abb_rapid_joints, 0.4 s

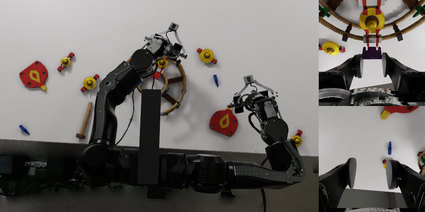R joints 7 67 -23 101 67 2 -53, 286 -307 148, 45 11 -89, -26 97 -1, 51. L joints -62 2 69 42 -57 14 59, 459 -21 110, 33 -14 -93, 38 92 -1, 37. Camera 10 -17 1560, 15 1 -99, 7 -100 0
T_ROB_R: MoveAbsJ [6.6,67.1,-22.7,100.6,66.6,2.5,-52.8], vmax, fine, tool0;
T_ROB_R: g_MoveTo 50.6;
T_ROB_L: MoveAbsJ [-61.6,1.8,68.6,42.3,-57.2,13.7,58.9], vmax, fine, tool0;
T_ROB_L: g_MoveTo 37.3;

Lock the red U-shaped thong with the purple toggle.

T_ROB_R: g_MoveTo 51.5;
T_ROB_L: MoveAbsJ [-61.5,2.1,68.9,41.5,-57.1,13.7,58.5], vmax, fine, tool0;
T_ROB_L: g_MoveTo 0.0;
